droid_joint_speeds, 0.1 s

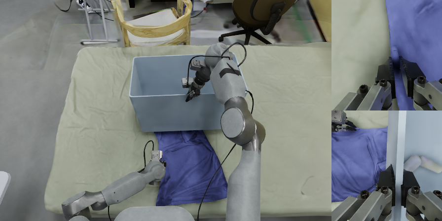R joints 38 81 -111 23 71 -1 -87, 654 -116 366, -11 33 -94, 99 7 -9, 8. L joints 35 -67 39 -88 -91 23 -65, 437 40 17, 37 -1 -93, -2 -100 0, 10. Camera 66 -30 1352, 47 2 -88, 0 -100 -2

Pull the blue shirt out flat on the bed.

[0.00, 0.00, 0.00, 0.00, 0.00, 0.00, 0.00, 1.00, -0.01, 0.00, 0.00, 0.01, 0.00, 0.00, 0.00, 1.00]
